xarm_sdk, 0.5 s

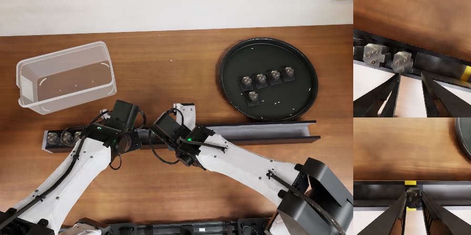R 294 -6 79, 49 -2 -87, 0 -100 2, 29. L 269 182 72, 25 8 -97, 28 -96 0, 39. Camera 66 24 792, 36 -1 -93, -4 -100 -1
right.set_servo_cartesian([293.5, -5.7, 78.7, 178.6, -29.4, 0.7])
right.set_gripper_position(267)
left.set_servo_cartesian([268.6, 182.4, 71.6, -179.8, -15.1, 16.4])
left.set_gripper_position(352)

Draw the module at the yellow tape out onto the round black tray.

right.set_servo_cartesian([294.7, -55.4, 90.3, 177.1, -29.7, 3.3])
right.set_gripper_position(243)
left.set_servo_cartesian([252.2, 185.4, 54.7, -177.4, -11.4, 15.4])
